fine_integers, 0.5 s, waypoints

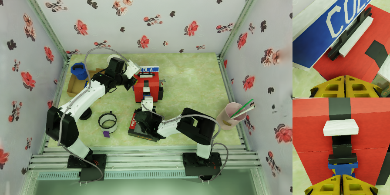R 305 -14 134, 99 1 -17, 0 -100 -3, 0. L 382 45 222, 48 -55 -69, -77 -64 -2, 0. Camera -158 -15 985, 49 0 -87, -1 -100 -1
30536,-1411,13389,-23844,263,-20045,0,38206,4520,22161,23766,-11216,10337,0

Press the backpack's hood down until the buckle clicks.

29883,-1651,12248,-24283,-289,-19890,0,38029,4792,20286,24161,-11312,9564,0
